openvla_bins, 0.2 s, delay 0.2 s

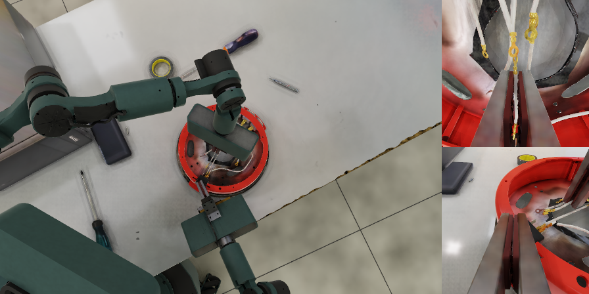R -46 95 896, -40 -75 54, 90 -43 6, 0. L -9 4 931, -10 31 94, 88 47 -7, 2. Camera 986, 0 -15 -99

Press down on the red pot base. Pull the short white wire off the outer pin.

128 128 128 128 128 128 0 121 124 113 129 131 128 0
